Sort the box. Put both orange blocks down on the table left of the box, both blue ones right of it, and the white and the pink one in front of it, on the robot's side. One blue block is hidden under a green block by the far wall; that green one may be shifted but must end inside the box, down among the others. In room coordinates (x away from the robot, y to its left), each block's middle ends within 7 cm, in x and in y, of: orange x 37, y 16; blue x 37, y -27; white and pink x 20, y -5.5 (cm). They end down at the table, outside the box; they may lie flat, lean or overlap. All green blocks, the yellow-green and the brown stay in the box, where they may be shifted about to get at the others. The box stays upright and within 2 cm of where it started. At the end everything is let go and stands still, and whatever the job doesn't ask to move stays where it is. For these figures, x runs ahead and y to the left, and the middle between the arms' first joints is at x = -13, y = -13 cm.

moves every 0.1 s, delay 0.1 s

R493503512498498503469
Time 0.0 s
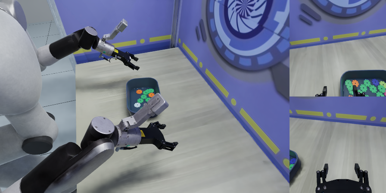C546 R521636329576556535542499409070e409630269 L490636434581558508510501400070e365626434

R487506524497495507469
R485505532497492506480
R487505532497492505495
R483510536495488506500
R481512541494485506500
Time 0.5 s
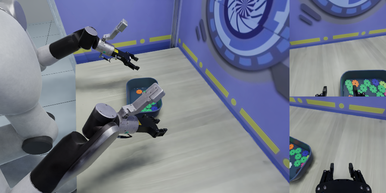C546 R515639340566564539550501414040e416630270 L490636434581558508510501400070e365626434

R481512542493486506500
R481511542492487507500e554478500
R485508538492490506500e551479509
R490506533491493505500
R489506532492496506500
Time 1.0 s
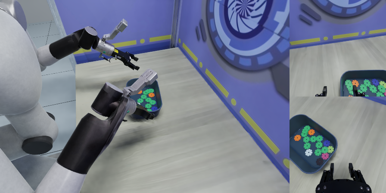C546 R503646363544579543570500428040e441620269 L490636434581558508510501400070e365626434

R488505533493498507500
R488505531492499507500e527490537
R488505531492500507500e544467526
R489505532491501507500
R494505529488502507500
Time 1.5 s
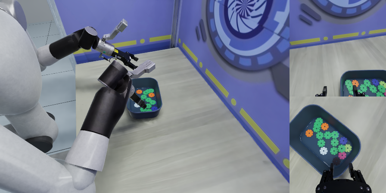C546 R495652380529590532571503429040e458612286 L490636434581558508510501400070e365626434

R489505538487501509500e541439555
R488504544486500509500
R492506535490499505500
R494511522495499503500e501481534
R496510508498500502500e502487514
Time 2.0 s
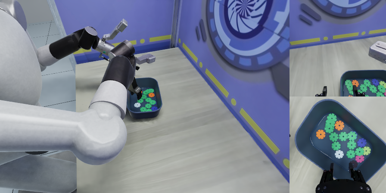C546 R489655396515598514569500428040e472591308 L490636434581558508510501400070e365626434

R503501502
hold
hold
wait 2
R505505505500494500500 L494500517500500500470
R510511510500489500500 L489499533499500500470
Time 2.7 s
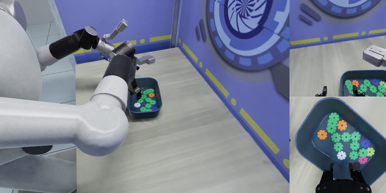C546 R488658398513598512569500428040e473588311 L490636434581558508510501400070e365626434

R509526509499491500500 L487501539500499500480
R505538506499494500500e494503514 L489501534500499500495e482479526
R499536502499497501500e496501510 L493502519e489484521
R502524498 L497502510
R501513499
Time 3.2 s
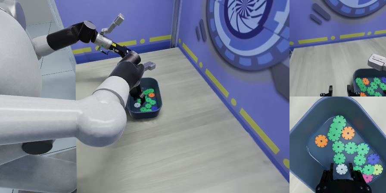C546 R492672402511598514579500438040e470589317 L486635448581558508510499400040e357618445

R498509499
R497504497500503501500
R496502494500506501500e503497496 Le498492510
R494502492500507501500e503498493 Le498490512
R495503490499506500500
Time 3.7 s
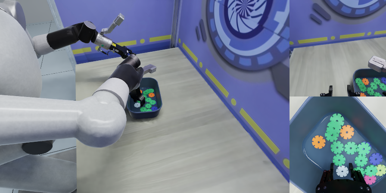C546 R491674401512598514575500434040e470589317 L486635449581558507510499400040e357616446

R496503494499503500489
R496504497500501501489
R497503498500500501493
R497502499 Le499490511
R497489499 Le499490512
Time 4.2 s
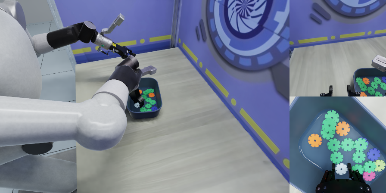C546 R491674400513598513572499431032e471589315 L486636449581558507510499400040e357615448

R497475499
R501469501
R503473501
R502485501
R501494501 Le500494506
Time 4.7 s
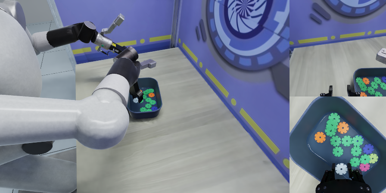C546 R490664400512598512572500431032e473586314 L486636449581558508510500400040e356613450

Le500495506
hold
hold
hold
hold
hold
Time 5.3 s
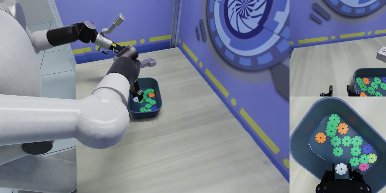C546 R490663400512598513572500431032e473585314 L486636449581558508510500400040e356612451

hold
hold
R496486498501498499500
R492471498502496498500
R474470494505486496500
R456477489507476495500
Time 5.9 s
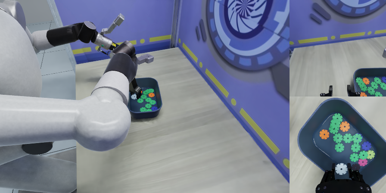C546 R486656399513598516577500436032e474583311 L486636449581558508510500400040e356612451

R443500485504471498500e506495474
R439519483500470500500e502501486
R459540486494479502500
R477554492491490503500
R489547497494496502500
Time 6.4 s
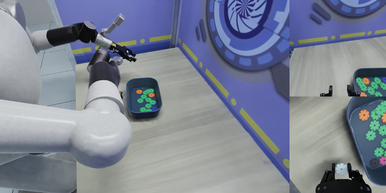C546 R463663394507598521596499474032e475583303 L486636449581558508510500400040e356612451

R492534499497499502500e496505512
R497520499498500501509e500495509
R501509499499499499509
R501504500500500499506
R500503499
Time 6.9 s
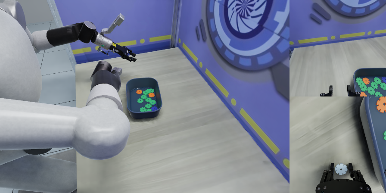C546 R461675393504598517597500476038e474587308 L486636449581558508510500400040e356612451

R500503499
R499503499
R499503498
R499503498
R499503499
R499503499
R499503498
R499503498
R499503499
R499503499
R499503498
R499487498
R499471499501500500500
R508450496505500499500 L505507485499500506500
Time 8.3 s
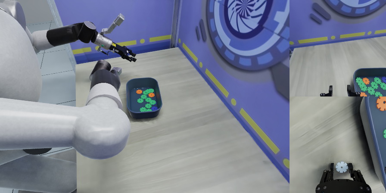C546 R460672393504599517597500476039e474585306 L486636449581558508510499400040e358613451

R515440488507500498500e514460469 L510515471498501511500
R533456471507500497500e511467450 L518515458496502512500e546520489
R545475457506500497500 L519517456496502513500e552521481
R550491447 L519515459497503512500
R548496447499502500500 L517513461496502510500
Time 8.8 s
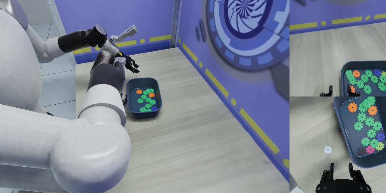C546 R473652379506596526597500477039e478572286 L490646433566575505509498400040e375620445

R545499450495502501500e494481463 L517515460497502512500
R544500454494501502500e495476475 L518519457498502514500e551497491
R544498458495501500500 L520519454498502514500
R540499460495502500500 L520519453497502515500
R529499469497501500500 L517515460496503512500e547473511
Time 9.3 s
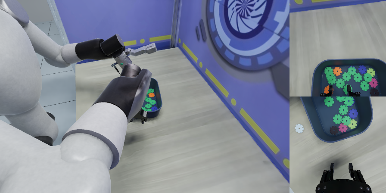C546 R492652357504598520597500477039e474566270 L496656414547588500508496400040e396622438

R523498477e497478493 L515509481501502508500
R512499488e499483498 L508504490501501504500
R508497494 L504499495
R502499499 L502498499
hold
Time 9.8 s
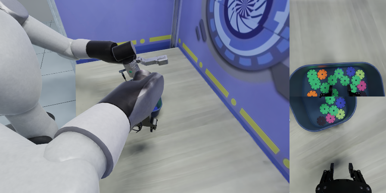C546 R500652347504598517597500477039e473559266 L501661402534594496506494400040e411614439

L501498500
L501499500
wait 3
L510502500
L520505500500501499500
L522516499e516489500
L519528499500502500500e515487503
L510526504
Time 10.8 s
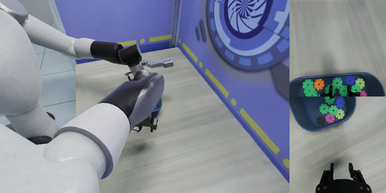C546 R501652347504598517597500476039e473559266 L508666401535593495505493400040e415611438

L502520502
L499513499
L498509499e503492507
L499505499499500501489e504490509
L497505501500500501489
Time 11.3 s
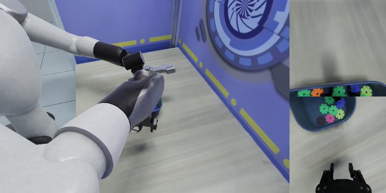C546 R501652347504598517597500476039e473559266 L510673401535593495504493400038e418609440

L497505500500500501493
L497504499
L497493499e504491507
L498482499e505487510
L502484502
